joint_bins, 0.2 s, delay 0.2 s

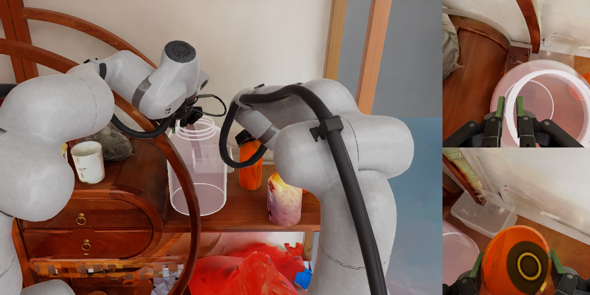R joints 46 1 -37 -123 46 161 -55, 677 -187 167, 62 33 -71, 47 -88 0, 76. L joints 32 -9 -60 -111 19 132 -47, 589 31 257, 57 11 -82, 18 -98 0, 14. Camera -520 -84 802, 88 -1 -48, -1 -100 0

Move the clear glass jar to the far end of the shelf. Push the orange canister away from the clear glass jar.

127 129 128 132 128 124 129 148 126 126 132 132 121 126 133 0
